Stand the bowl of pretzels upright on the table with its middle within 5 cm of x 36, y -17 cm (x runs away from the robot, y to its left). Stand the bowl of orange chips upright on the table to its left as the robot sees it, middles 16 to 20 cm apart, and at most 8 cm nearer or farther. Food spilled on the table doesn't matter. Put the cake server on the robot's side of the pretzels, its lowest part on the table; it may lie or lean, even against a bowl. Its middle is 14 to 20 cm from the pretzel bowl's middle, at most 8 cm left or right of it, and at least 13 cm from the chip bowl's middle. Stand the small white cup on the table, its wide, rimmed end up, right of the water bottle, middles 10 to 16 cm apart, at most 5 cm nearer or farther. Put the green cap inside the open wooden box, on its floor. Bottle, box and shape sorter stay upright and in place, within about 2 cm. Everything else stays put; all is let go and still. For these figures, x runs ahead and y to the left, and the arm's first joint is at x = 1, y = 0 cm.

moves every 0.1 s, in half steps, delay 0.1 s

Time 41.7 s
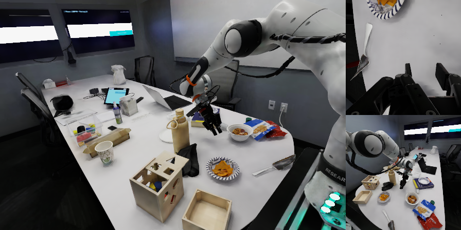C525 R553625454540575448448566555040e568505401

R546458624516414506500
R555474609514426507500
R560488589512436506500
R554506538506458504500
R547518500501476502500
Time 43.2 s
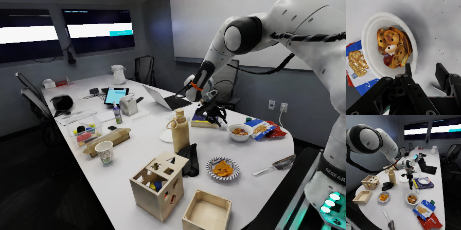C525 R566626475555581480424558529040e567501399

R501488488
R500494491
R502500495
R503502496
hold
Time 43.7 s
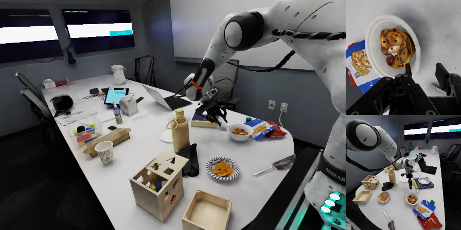C525 R566625473555581480424558528040e567499398

hold
hold
hold
hold
hold
hold
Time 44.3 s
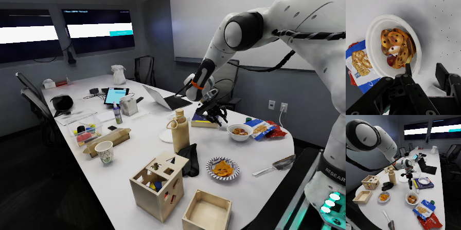C525 R566625473555581480424559528040e567499398

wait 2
R509512500
R518526500
R531544494
R538558491
R539564488
R537564489
R529556491
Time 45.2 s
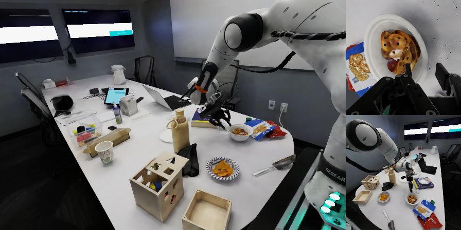C525 R573632471555581480424559528040e567500399

R523548493
R513534498
R506522504
R503516507502502499460
R502512508502502499460
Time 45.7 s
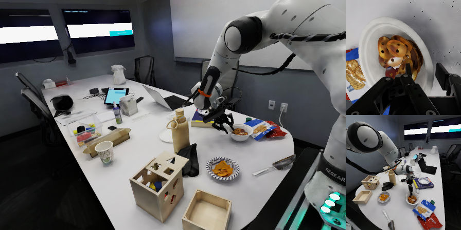C525 R575636469555581480424558528037e568501399

R502512508502502499463
R502512508502502499473
R502512508502502499483
R502512508501502497492
R501504502501502497493
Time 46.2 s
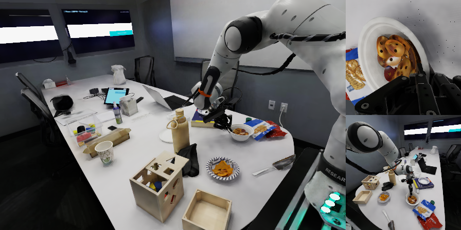C525 R575636469555581480424558528008e568501399

R503494496500500500493
R501480493
R501466488
R500452491
R499440494
R499446494
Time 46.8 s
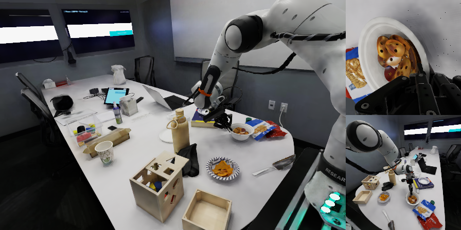C525 R575634470555582481424558528007e568500399

R501458488
R504470485
R505478482496500495493
R505480482496500495493
R506480484
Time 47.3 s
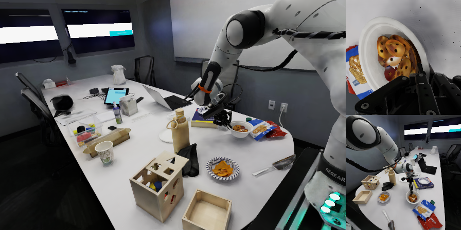C525 R575631470554582481423557529007e569497398

R504478485
R502478486
R502478486
R502478486
R502478486
R502478486
R500480487
R499484489
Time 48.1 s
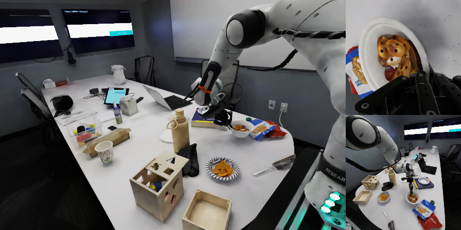C525 R576630469555581480424559528007e569497398

R498490492
R499496494
R500498496
hold
hold
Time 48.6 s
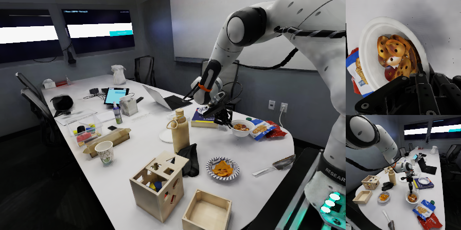C525 R576629469556581480424559528007e569495397

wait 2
R494496483500510500493
R489492468500518500493
R480492439503540501493
R469492417503560501493
R464496402504576500493
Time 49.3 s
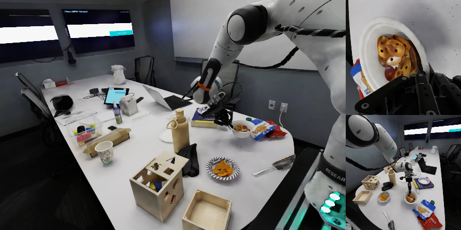C525 R574627462553580472430560539007e569494397

R461500399504584500493
R463516409506580499493
R466528419504574500493
R476544449504554500493
R484556476504538503493
